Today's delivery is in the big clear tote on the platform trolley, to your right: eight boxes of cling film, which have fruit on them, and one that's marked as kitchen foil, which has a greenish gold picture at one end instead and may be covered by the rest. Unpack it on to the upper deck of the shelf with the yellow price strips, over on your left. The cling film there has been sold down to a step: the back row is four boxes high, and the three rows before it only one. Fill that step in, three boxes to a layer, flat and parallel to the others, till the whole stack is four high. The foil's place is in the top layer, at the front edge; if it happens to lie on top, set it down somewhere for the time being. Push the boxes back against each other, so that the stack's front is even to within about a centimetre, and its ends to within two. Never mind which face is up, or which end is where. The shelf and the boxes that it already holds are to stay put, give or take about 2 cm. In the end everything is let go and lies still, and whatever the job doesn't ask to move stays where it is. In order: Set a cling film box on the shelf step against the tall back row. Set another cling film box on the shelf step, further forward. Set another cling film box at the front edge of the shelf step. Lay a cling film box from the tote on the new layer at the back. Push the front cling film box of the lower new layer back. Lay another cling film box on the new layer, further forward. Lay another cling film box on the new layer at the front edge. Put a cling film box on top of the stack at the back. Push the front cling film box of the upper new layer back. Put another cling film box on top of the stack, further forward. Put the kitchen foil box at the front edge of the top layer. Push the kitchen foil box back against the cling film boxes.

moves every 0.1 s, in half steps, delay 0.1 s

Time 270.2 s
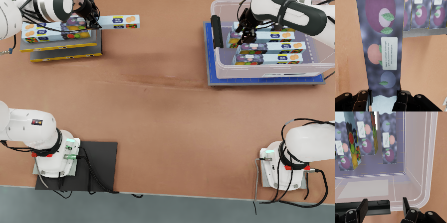C572 R585721401478597495501495400062e634620294 L427731428524595520493481598037e382621310

R582500488 L426508510506494498490
R584500488500500498500 L424510510506494498490
R586500488 L424510510506496498490
R596502487 L415512514506496500490
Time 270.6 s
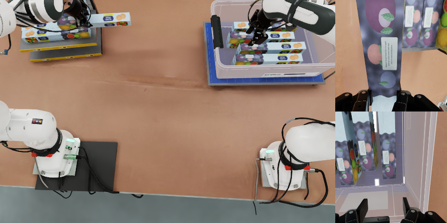C572 R595723401478597495501495400062e635620292 L417732432524594523491478597037e381621310

R580500488 L428510509504496500490
R584506488 L426512512
R586512488500500496500 L425516516
R596518487 L417520520
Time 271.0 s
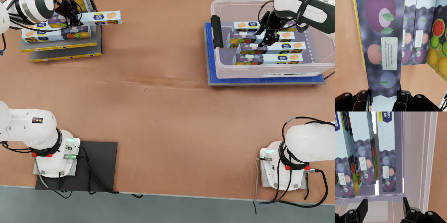C572 R608725400477597494501494400062e636620291 L404733435523594526490475596037e379621310

R580514488 L433520515
R580524490 L431524519
R578536492500498494500 L429526523
R584548494502498494500 L421528530
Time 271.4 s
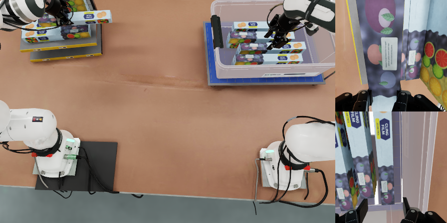C572 R618728399477597493501493400062e638620291 L392734436522594528489474596037e378621311

R570542501502498492500 L435524527
R562558505502500492500 L433526529
R555572509502498492500 L431526529
R553582512502498492500 L427526529
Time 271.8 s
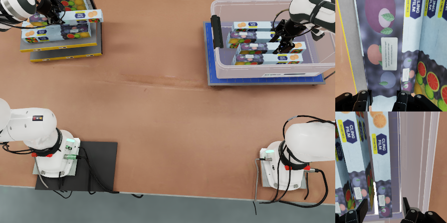C572 R626734397477597493501493400062e639620292 L381736439522594528489474596037e376622315

R545570510502498492500 L441524525
R541564512500498494500 L447524523
R535554512502498494500 L457524520
R533546512 L463524518
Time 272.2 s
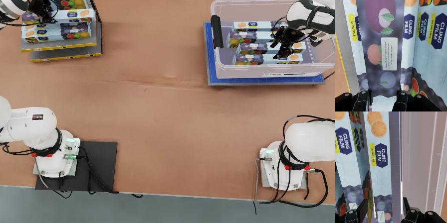C572 R630743397477597493502493400062e639620296 L372738442522594528489474596037e374622319

R531542511 L467524516
R529536511 L471522513
R527530511 L477522511
R525528511 L480522509
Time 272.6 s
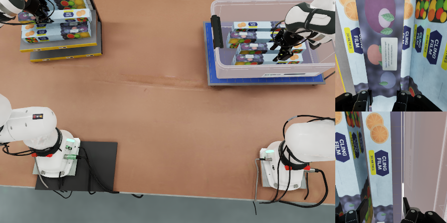C572 R632749397478597493502493400062e640621300 L366739443522594528489474596037e373623322

R522526509 L482522507
R520526509 L482522507
R520526509 L482522507
R518522509 L486520507
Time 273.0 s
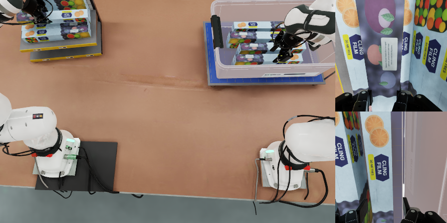C572 R633752397478597493502493400062e640621301 L364741444522594528489474596037e372624323

R518516509 L490518506
R517512511 L494516506
R517510511 L498514504
R515508511 L498512504
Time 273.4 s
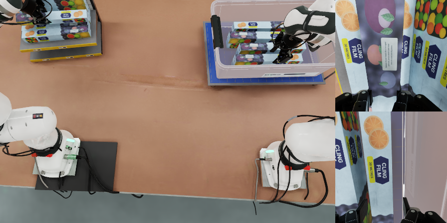C572 R634753397478597493502493400062e640621302 L362742444522594527489475596037e372624324

R515508511 L498508504
R512508507 L498504502
R510506506
R508504504
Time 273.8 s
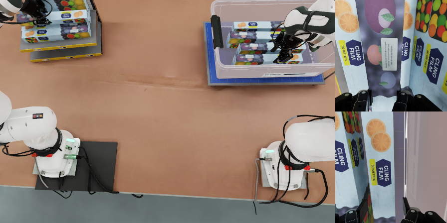C572 R635754398479598494502494400062e641622303 L362743445524594526489476596037e371625326

R504500502 L502498498
L502498498
R502496502 L502498498
R500496502 L502498498
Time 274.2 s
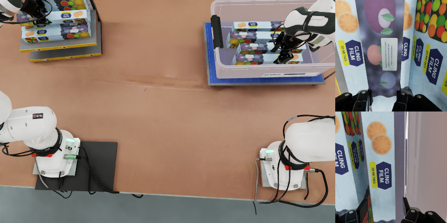C572 R636755398479598494502494400062e641622304 L362743445524594526489476596037e371625326

L502498498
L502498498
L502498496
L502498496
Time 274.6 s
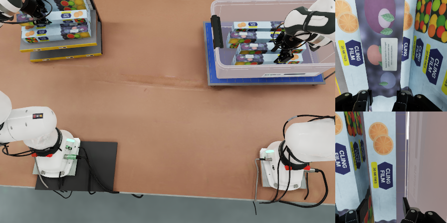C572 R636754399480598494502494400062e641622304 L362743445524594526489476596037e371625326

L502498496
L502498496
L502498496
L502498496
L502498496
L502498496
L502498496
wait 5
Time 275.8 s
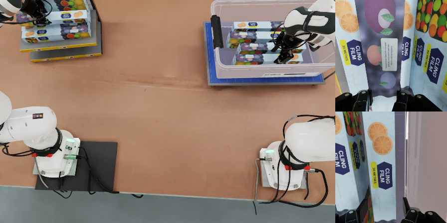C572 R636754399480598494502494400062e641622304 L362743444524594526489476596037e371625326

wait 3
R498506502 L496504504
R498512502498502500500 L494510506502500498490
R498520502 L490514506
R498528502 L486518507502500496490
R498536504 L482520509
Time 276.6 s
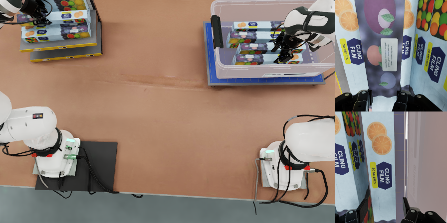C572 R636755398480598493502493400062e641622304 L363743444525593527489475596037e371625325

R498538506 L479522511
R498538508 L481524513
R498530510 L483522513
R496528510 L483522515
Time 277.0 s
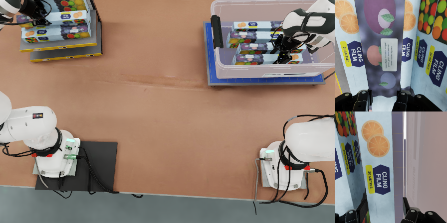C572 R636758398480598491501491400062e641622307 L362744444526593527488475596037e371625326

R496528510 L483522517500500500490
R496528510 L481522517
R494528510 L481522517
R494524508 L481520519
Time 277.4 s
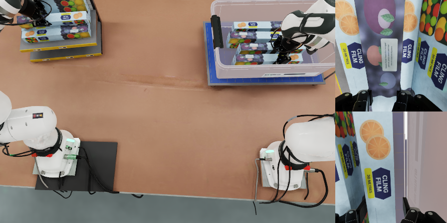C572 R636760398480598491501491400062e641623308 L362745444527593527488475596037e371625326

R494518508 L483518519
R494514508 L483518519
R494512508 L483516519
R494510508 L483516519
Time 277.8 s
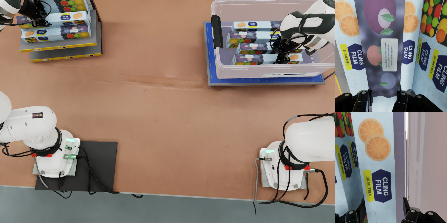C572 R636762398480598491501491400062e641623309 L361745443527592527488475596037e371625326

R494510508 L485516519
R494510506504498502460 L489512517500500500518
R494510502502498502460 L492510510500500500518
R496506500502498502460 L496506504500500500518
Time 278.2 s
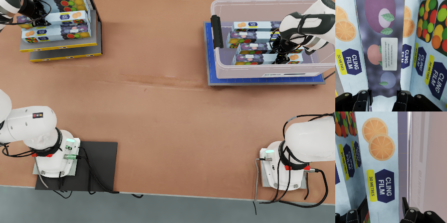C572 R636763399481598492501492400060e641624310 L360747445527592527488475596037e370626329

R496502498500500502460 L500506498498500500513
R498502498500500502463 L504500496
R498502496500500502463 L504496494
R498502496500500502463 L504494494
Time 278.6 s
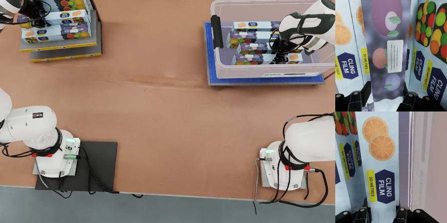C572 R636763399480598493502493400037e641624311 L359748447526593527488475596055e369627330

L504494494
L504494494
L504494494
L504494494
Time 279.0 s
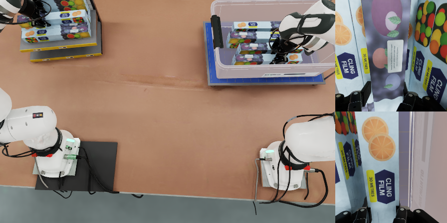C572 R636763399479598493502494400037e641624311 L359748447527593527488475596055e370627330

L504494494
L504496494
L502496494
L502496496
L500498496
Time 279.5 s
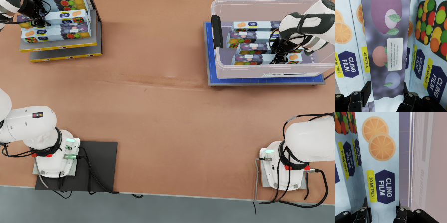C572 R635763399479598493502494400037e641624311 L359747446527592527489476596055e370627330

L500500496
L500502496
L500504496
L500504496
L498504496
L498502496
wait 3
R502480498 L500494498
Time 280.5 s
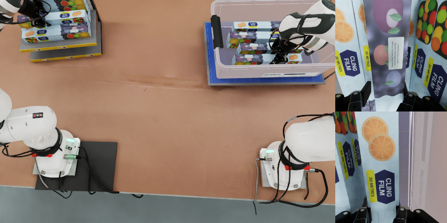C572 R635763399479598493502494400037e641624310 L359747446527592527488476596055e370626330

R502458498 L500484496
R502428498 L500474494
R502400498 L502466490
R504404502 L502470490
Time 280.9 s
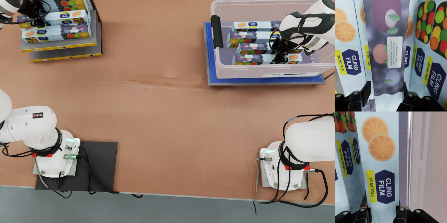C572 R635762398478597492502492400037e641623309 L359746445526593527488476596055e370626328

R510388506 L504470490
R512382505502504494490 L503470488
R516374505502504494490 L503468488
R518352505502504494490 L505448482
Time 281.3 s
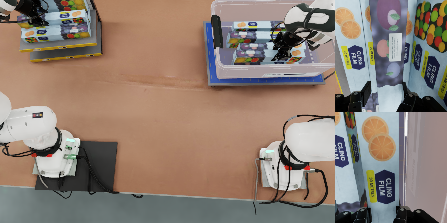C572 R633751398477597492503492400037e641621302 L359741444526593527488475596055e371625325

R520334505502502494490 L505428476
R508338504502504492490 L529424471500502498525
R498352502502504492490 L555430467498502500525
R488370501502504492490 L574442464498504500524
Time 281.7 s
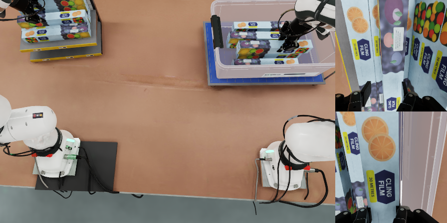C572 R632735399476597492504493400037e640620295 L360734441526593526488476596055e371623320

R466404502502504492490 L590458466496504500512
R446430505502504492490 L597472469496504500500
R430448505502504492490 L597480471496504500500
R444458503502504492490 L571486481
